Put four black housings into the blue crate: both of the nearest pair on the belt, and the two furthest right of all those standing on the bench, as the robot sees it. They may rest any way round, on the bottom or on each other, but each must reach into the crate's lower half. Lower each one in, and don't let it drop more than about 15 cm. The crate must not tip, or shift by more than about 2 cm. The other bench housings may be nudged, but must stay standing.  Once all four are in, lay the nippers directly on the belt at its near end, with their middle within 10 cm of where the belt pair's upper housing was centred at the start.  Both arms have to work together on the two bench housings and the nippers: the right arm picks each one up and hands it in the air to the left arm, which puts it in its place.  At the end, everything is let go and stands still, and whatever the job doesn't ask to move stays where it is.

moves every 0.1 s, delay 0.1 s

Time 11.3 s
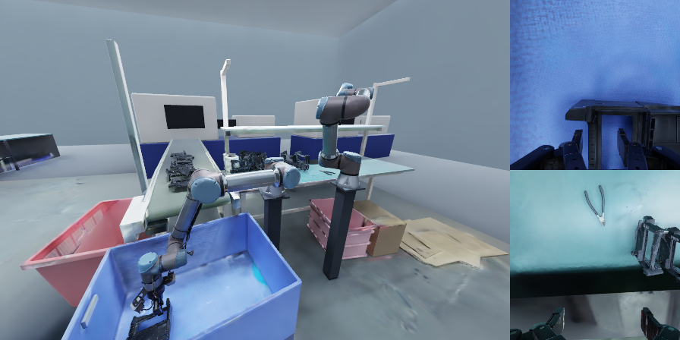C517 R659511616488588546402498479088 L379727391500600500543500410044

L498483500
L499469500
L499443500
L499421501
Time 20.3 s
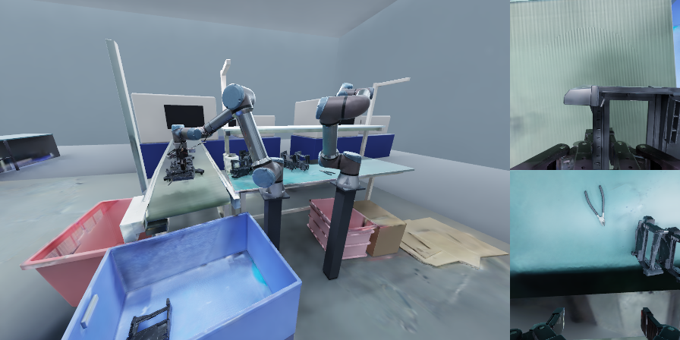C517 R659511616488588546402498479088 L377590515500600500530500405019

L547503387
L547503387500497501490
L547503387
L547506388
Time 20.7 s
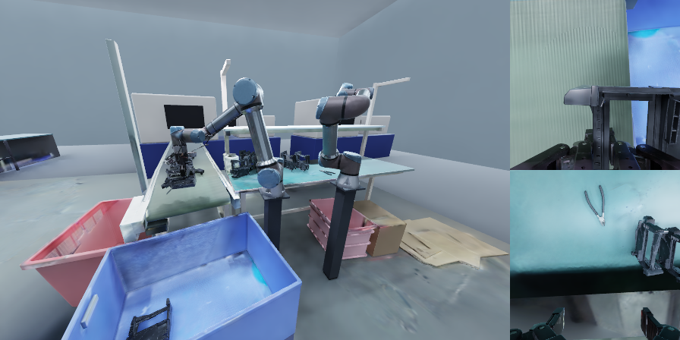C517 R659511616488588546402498479088 L390591484500600500532500405019

L547508388500498501490
R489509498499500500460 L546515389500497500490
R478519495498499499460 L546521390
R457536491496498499460 L544533394
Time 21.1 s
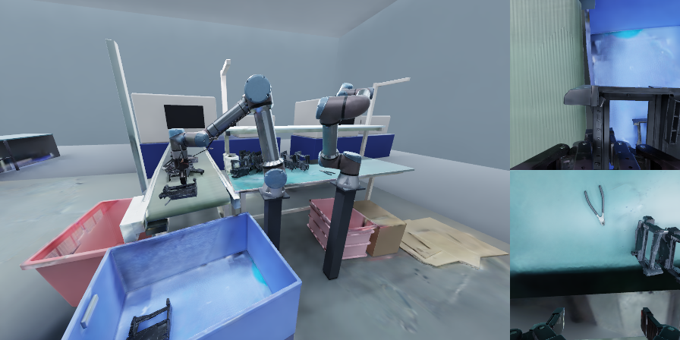C517 R659512616488588546402498479088 L399594460500600500533500406019

R440550487495498498490 L543543397500497500490
R426562483494497497470 L540559404
R416570481493497497484 L538570411500497500490
R412576482493497497500 L533583423500497501490
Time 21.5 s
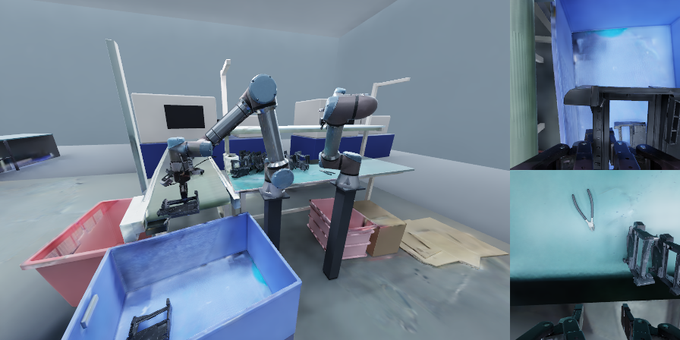C517 R646522614489590542403498477048 L409604436500600500535500406019

R410581484493497497500 L529593433500497501490
R418581492493497497500 L523602446500497501490
R427580500494497497500 L518609457
R441576511496498498500 L513614469500497500490
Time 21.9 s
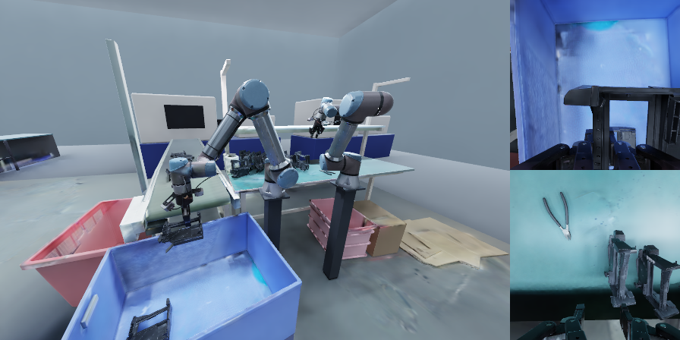C517 R625541611490593536403499475044 L416625419500600500537500407019

R452572519497499499500 L510617478
R465564525 L507619485
R475557528 L504619489499498500490
R484541521 L503620492
